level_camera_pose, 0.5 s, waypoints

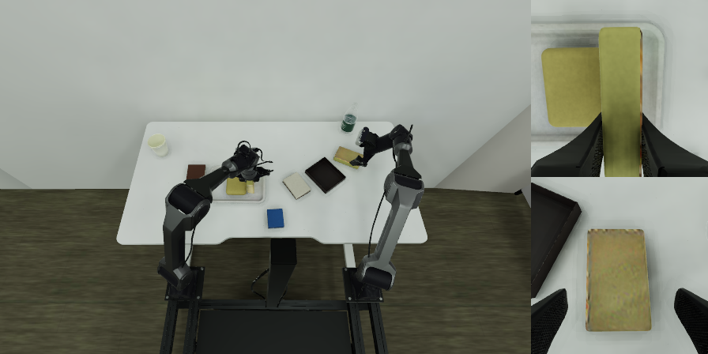R 398 974 674, -41 88 25, 47 -3 88, 99. L -54 943 532, 1 98 20, 100 -1 1, 27. Camera 1033, 1 87 50, 100 -1 0
R600743419459588525547497588099 L487736383501598520600499501027

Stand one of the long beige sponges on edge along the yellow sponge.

R600744418459588525547497588100 L486737384500598520600500501000
